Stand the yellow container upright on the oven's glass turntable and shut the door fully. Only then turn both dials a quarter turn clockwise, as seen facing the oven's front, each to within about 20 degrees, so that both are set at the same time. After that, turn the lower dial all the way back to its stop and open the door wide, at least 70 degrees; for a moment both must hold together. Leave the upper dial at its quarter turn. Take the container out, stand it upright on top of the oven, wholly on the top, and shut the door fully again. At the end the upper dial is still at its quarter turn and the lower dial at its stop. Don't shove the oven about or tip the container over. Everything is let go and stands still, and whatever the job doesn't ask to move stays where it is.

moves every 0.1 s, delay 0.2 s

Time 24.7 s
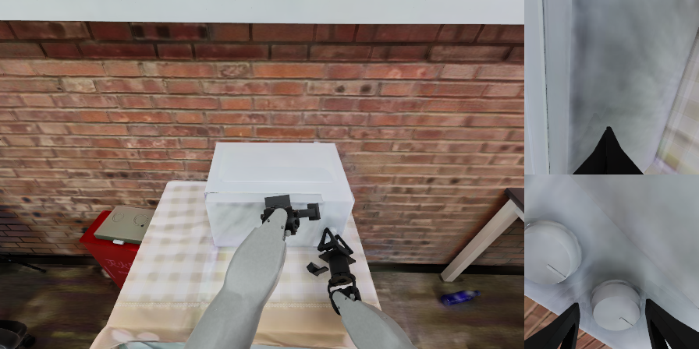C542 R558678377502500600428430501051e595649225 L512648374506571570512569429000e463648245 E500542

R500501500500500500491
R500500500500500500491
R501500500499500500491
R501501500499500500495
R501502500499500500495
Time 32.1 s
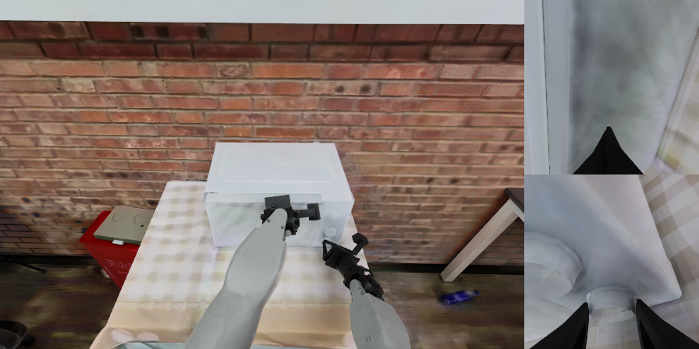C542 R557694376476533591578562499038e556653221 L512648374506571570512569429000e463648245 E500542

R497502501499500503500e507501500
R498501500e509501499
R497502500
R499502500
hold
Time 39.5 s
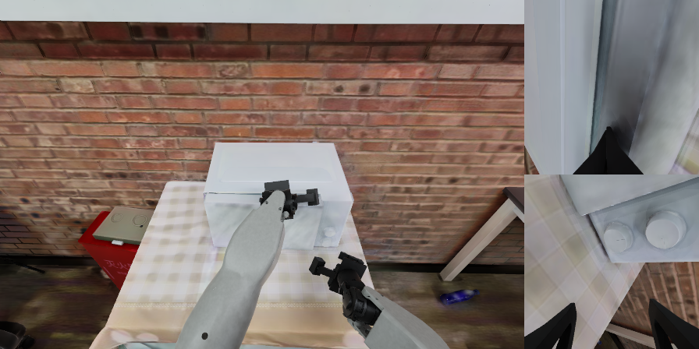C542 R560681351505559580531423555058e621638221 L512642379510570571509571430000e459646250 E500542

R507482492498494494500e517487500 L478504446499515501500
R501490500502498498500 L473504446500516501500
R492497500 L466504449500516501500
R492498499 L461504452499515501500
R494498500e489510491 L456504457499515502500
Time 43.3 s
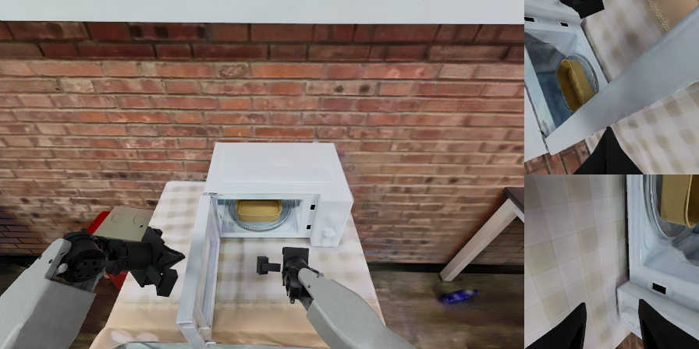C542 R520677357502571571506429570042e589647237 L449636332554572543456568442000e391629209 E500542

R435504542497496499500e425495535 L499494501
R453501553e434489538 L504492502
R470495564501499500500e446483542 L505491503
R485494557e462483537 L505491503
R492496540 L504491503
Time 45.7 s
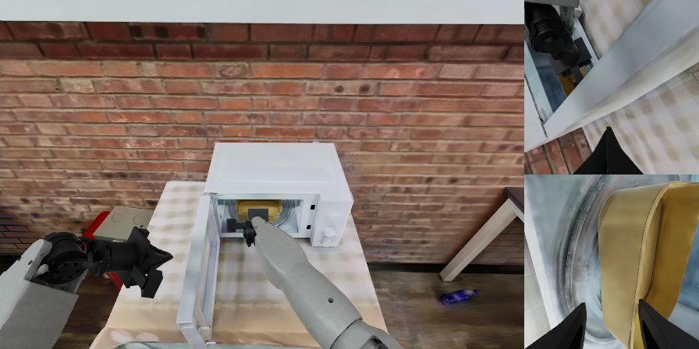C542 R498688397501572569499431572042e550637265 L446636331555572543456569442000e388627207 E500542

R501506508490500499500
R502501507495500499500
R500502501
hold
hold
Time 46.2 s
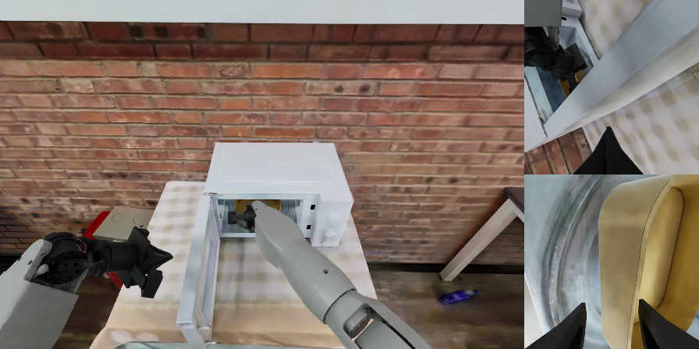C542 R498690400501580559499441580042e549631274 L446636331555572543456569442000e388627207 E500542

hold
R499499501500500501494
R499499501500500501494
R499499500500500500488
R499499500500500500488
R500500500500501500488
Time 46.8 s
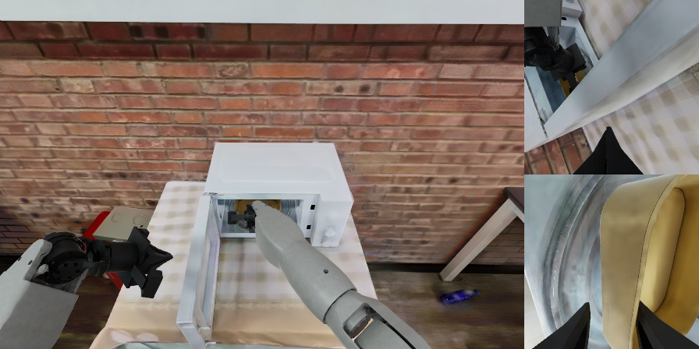C542 R498690400501581559499441581034e549631274 L446636331555572543456569442000e388627207 E500542

R500500500500500500488
R499501499500500500488
R500502499500500500491
R501501500500500500494
R501501500500500500495
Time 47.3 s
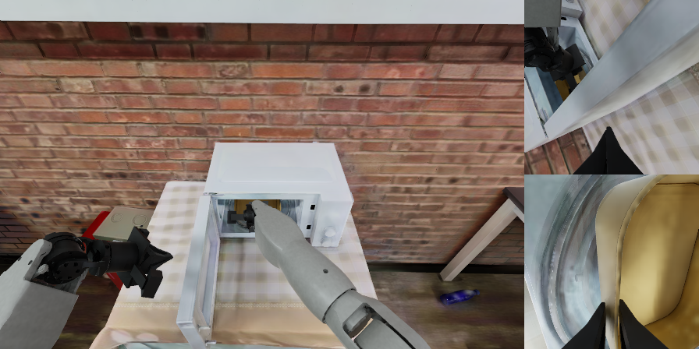C542 R498689400501581559499441581007e549631274 L446636331555572543456569442000e388627207 E500542

hold
hold
hold
R500495496502500500504
R500491490503500500500
R500491478501500500500
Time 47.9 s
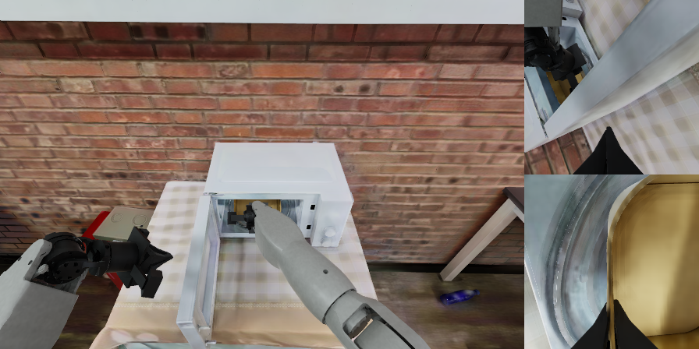C542 R497689400501581559499441581003e549631273 L446636331555572543456569442000e388627207 E500542

R502495470498500500500
R504498464496501500500
R504498462496501499500
R503494455496501499500
R503491449495500500500
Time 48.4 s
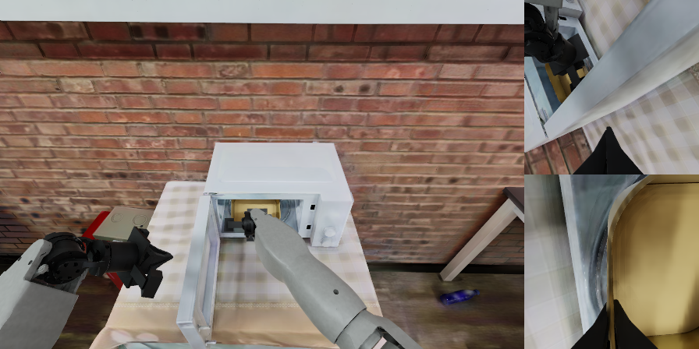C542 R496685387500582557500443582003e556637265 L446636331555572543456569442000e388627207 E500542

R506487444496500500500
R510486442497501500500
R509489454e510516463
R507493465498500500500e497515464
R500499480
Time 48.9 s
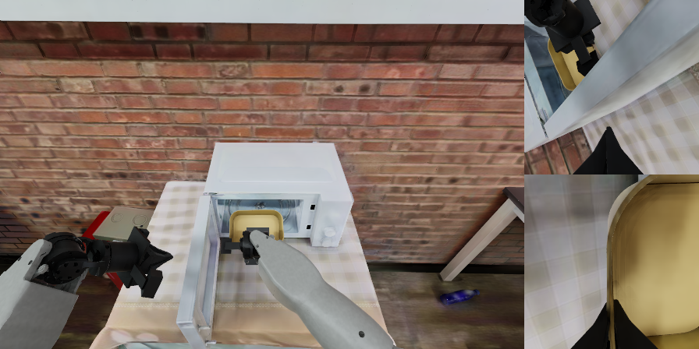C542 R498679362501586551501449586003e567644254 L446636331555572543456569442000e388627207 E500542

R492500487
R496496501
R501495504
R501496503
R501497502
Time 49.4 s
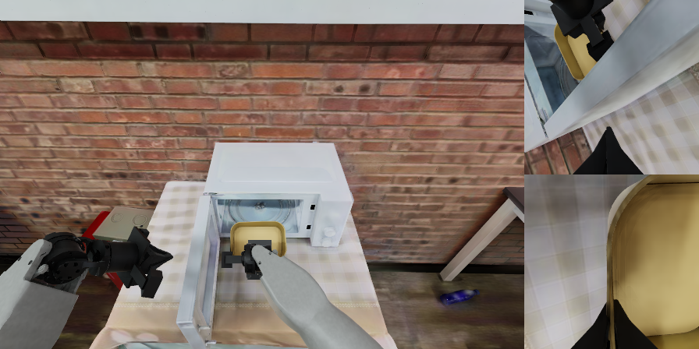C542 R499680353501588548500452588003e566648245 L446636331555572543456569442000e388627207 E500542

R501498502
hold
hold
hold
hold
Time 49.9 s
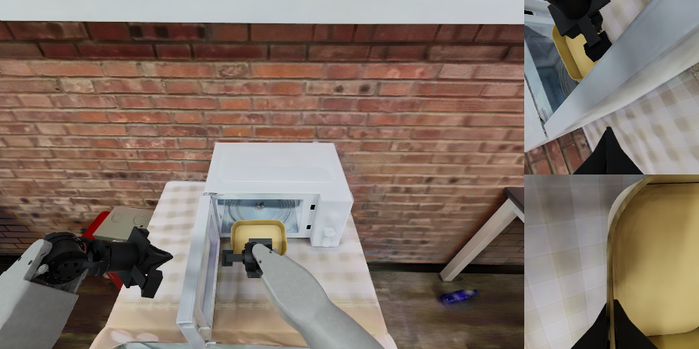C542 R499680354501587549501451587003e567648245 L446636331555572543456569442000e388627207 E500542

R504487500501500500500
R508473499
R514451500504500500500e500501497
R521439502505501500500e499501497
R521434505504501501500
R515436505
R521442527499499500500e494486533
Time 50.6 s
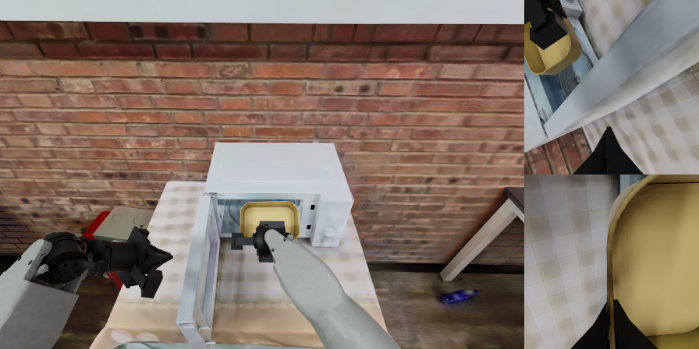C542 R507659356503585553502447585003e568647247 L446636331555572543456569442000e388627207 E500542

R527443548498500500500e488479546
R526458559493501500500
R515467559490499500500
R509480564486499500500e486455565
R508487570484500500500e484445568
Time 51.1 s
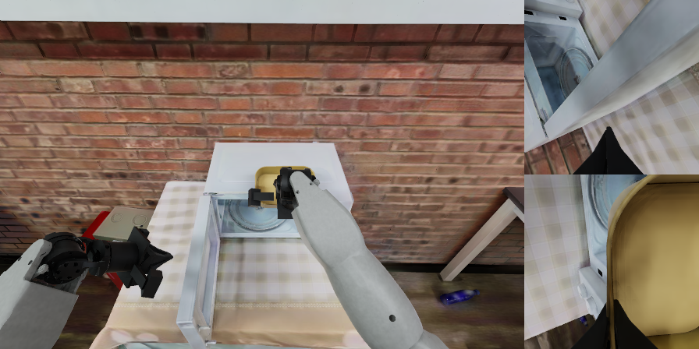C542 R518636371502588547501453588003e566639264 L446636331555572543456569442000e388627207 E500542

R507492574482501500500e482436570
R506495577480500501500e477424572
R503502562481500501500e479431561
R502508549482500501500e482438550
R502512532484500501500e488451537
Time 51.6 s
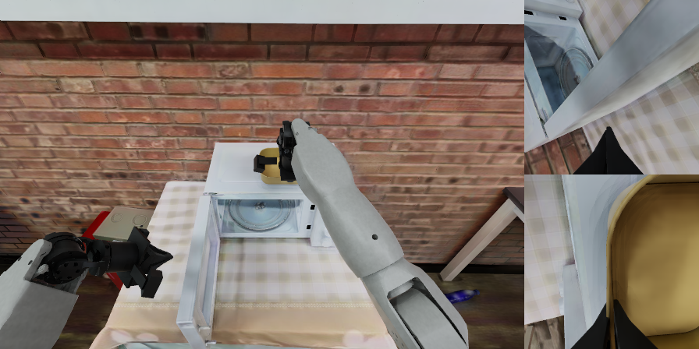C542 R521634394502596529501471596003e562621286 L446636331555572543456569442000e388627207 E500542

R501513517488501500500e493466525
R501507507494501499500
R500505499
R499508496
R499506497
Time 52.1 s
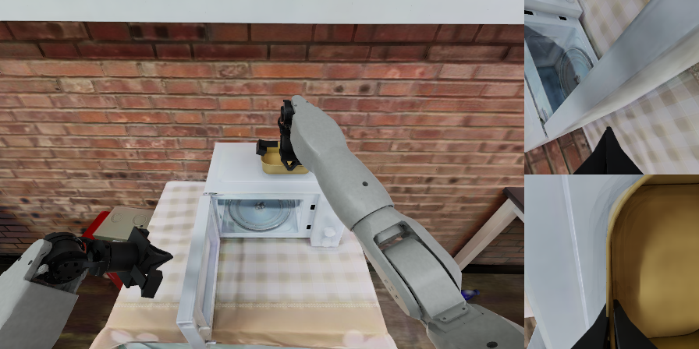C542 R522635405501599514502486599003e558605299 L446636331555572543456569442000e388627207 E500542

R499504498
R499504498
R499503498
R499502499
R499502499
R499502499
R499502499
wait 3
R500501499500500500525
R500501499500500500525
R500501500500500501517
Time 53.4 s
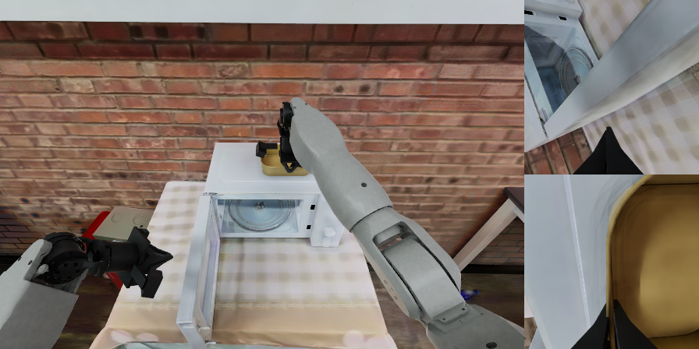C542 R522636405501599513502487599006e558606299 L446636331555572543456569442000e388627207 E500542

R501498502
R501497502
R501497501
hold
R501487500 L501513500
R501475500 L502525501
R503464498 L507536500499501500500
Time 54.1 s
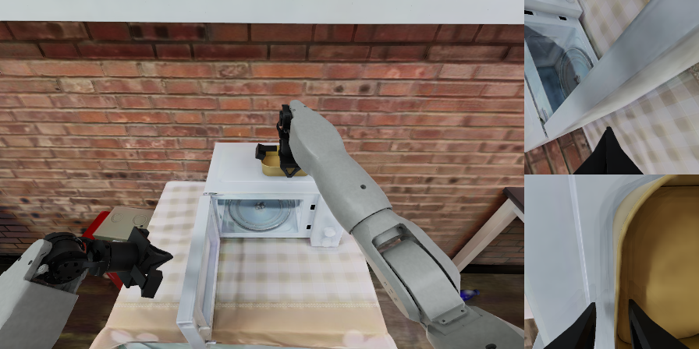C542 R522638404501599512502488599026e559606299 L447636331555571543456569443000e389627207 E500542

R505455499e545472518 L511544498
R530462490506500499500 L521528498
R557471483509502498500e594493496 L528511499499498500500
R573481472511502498500e604506480 L541501502500492500500
R579495459510501498500e609513467 L551496504501487499500
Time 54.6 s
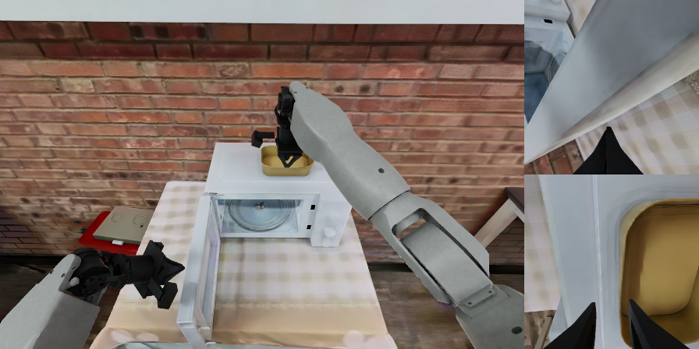C542 R521622401499599514500486599026e571600302 L452650331555572542455568442000e395632205 E500542

R583499451511500498500e612516456 L561496508501485497500
R588497446513500499500e615513447 L564496512501485497500
R592495443514500499500e615509440 L559495521501484498500
R594495441514500498500e614505434 L555493527501483498500
R585497444512500498500e603501436 L552493534501483498500
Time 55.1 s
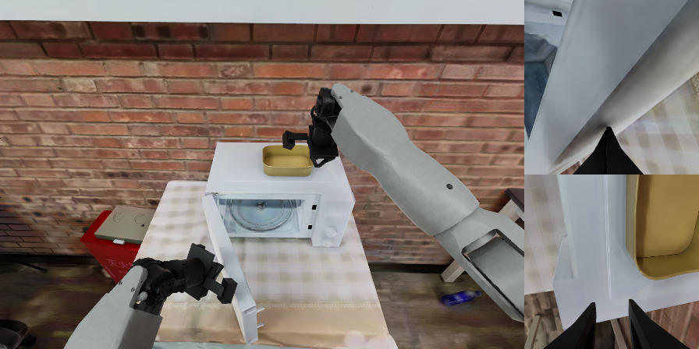C542 R542618393500597525502475597026e598602295 L477652334543572554469568433000e413643209 E500542

R576497448511500498500e592497440 L550494539501484498500
R559497458508500498500e573493452 L544495545501484499500
R543497469506500498500e555490465 L540495548501483499500
R528499479503500499500e537489477 L533495548501484499500
R515500491 L528495546500486499500
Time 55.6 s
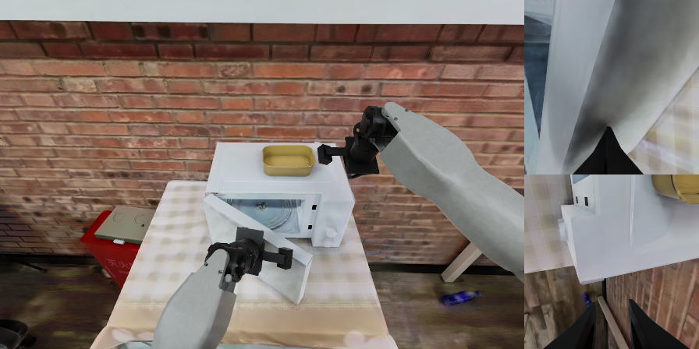C542 R562618380500593536502464593026e622603281 L499651350525572564489568428000e439651224 E500542

R504501499 L521496541500489499500
R496502499 L516496537501490499500
R497501499 L511497529501491499500
Re506491502 L509499524500493500500
Re508489502 L507499519500495500500
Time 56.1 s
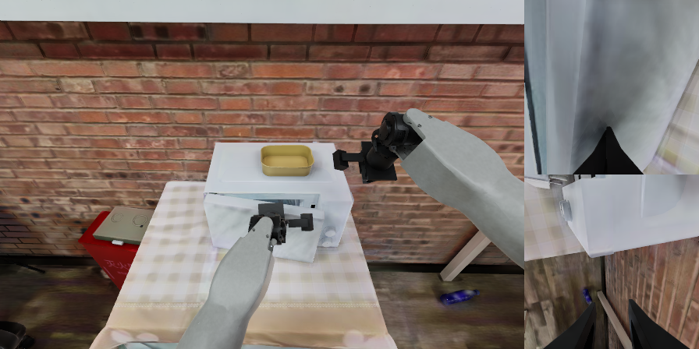C542 R569617377501593537502463593026e631601276 L509650370511572569506569428000e458649241 E500542

R501498500 L505498518500495500500
R505494504 L503498514500496500500e502495514
L503499511e499496512
R499503499 L501498506
R499503499e504494500 L499499504
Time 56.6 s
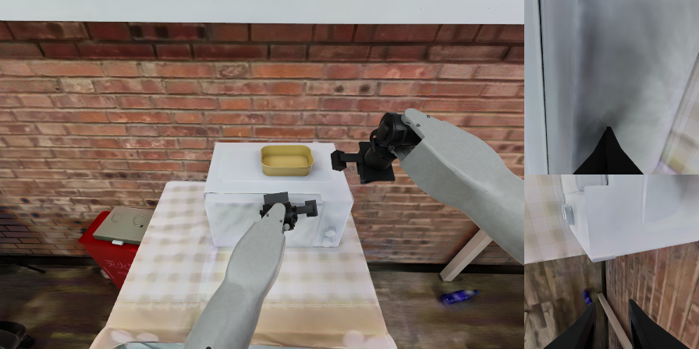C542 R567617376500593537502463593026e632599276 L512650378505572569512568428000e464647247 E500542

Re504494500 L499499504
R502499500 L499499504
R500499501 L499499504
L499500504
L499499504
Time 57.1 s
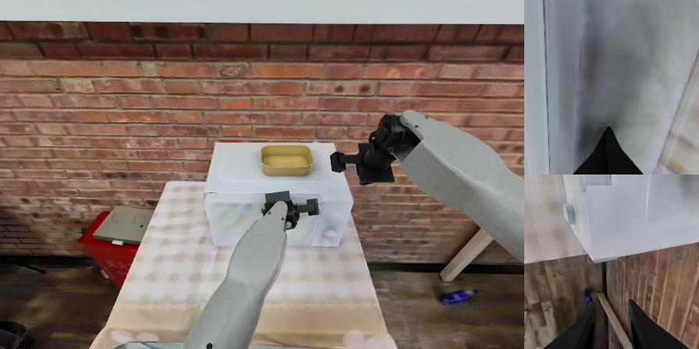C542 R567618376501593537501463593026e633597277 L513650378505572569513568428000e464647249 E500542

L499499504
L499499504
L499499504
L499499504
L499499504
L499499504
L499495490
L499490477
L499489468
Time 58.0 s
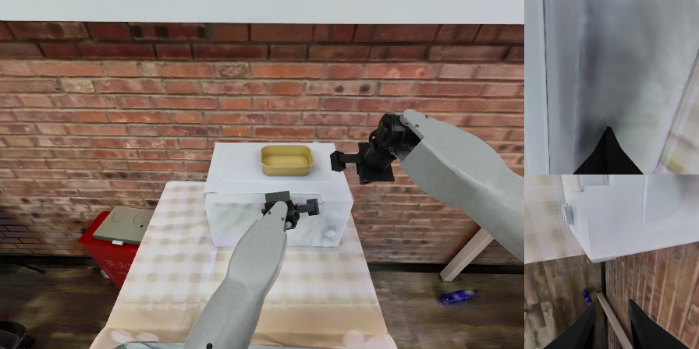C542 R567618376501593537501463593026e633597277 L513650378506572569513568428000e464647248 E500542

L500495465
L499499478
L498502492e502503491
L498502499e504501496
L499503500
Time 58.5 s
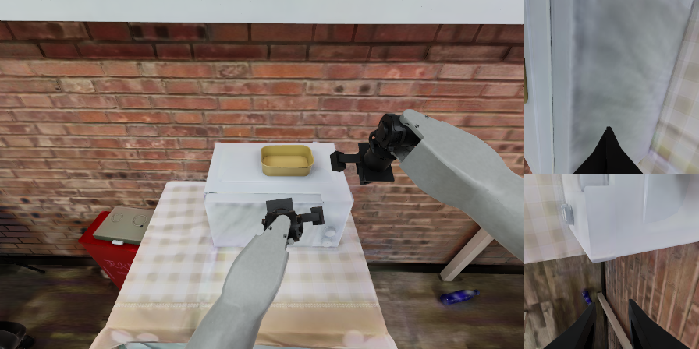C542 R567618376501593537501463593026e633597277 L513645367506571570512570429000e461649242 E500542

L501502499
L501501499
hold
hold
hold
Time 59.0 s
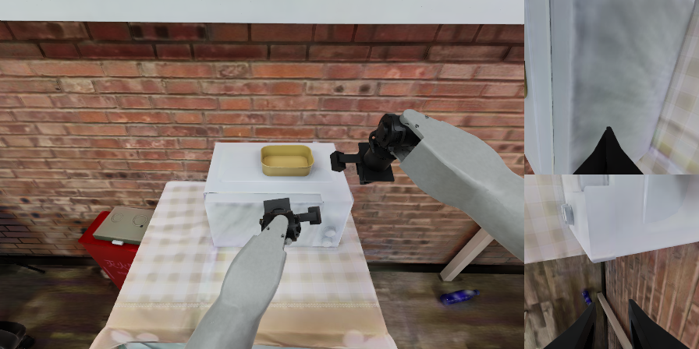C542 R567618376501593537501463593026e633597277 L511644367505571571512570429000e461649241 E500542

hold
hold
hold
hold
hold
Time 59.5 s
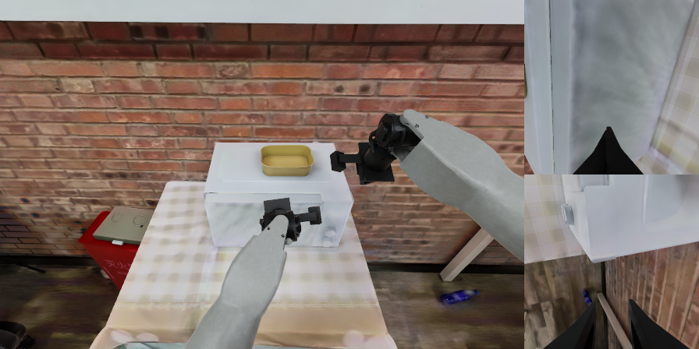C542 R567618376501593537501463593026e633597277 L511644367505571571512570429000e461649241 E500542

hold
hold
hold
hold
hold
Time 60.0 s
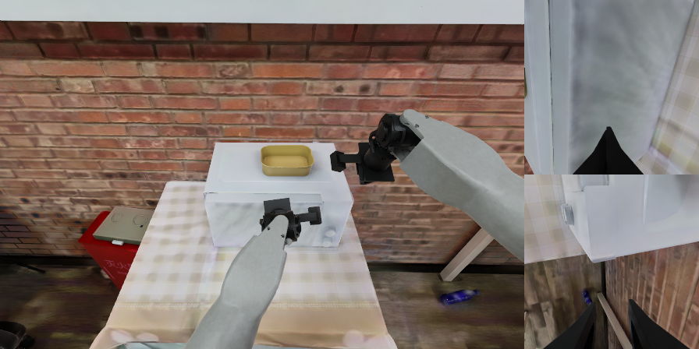C542 R567618376501593537501463593026e633597277 L511644367505571570512570429000e461649241 E500542

done
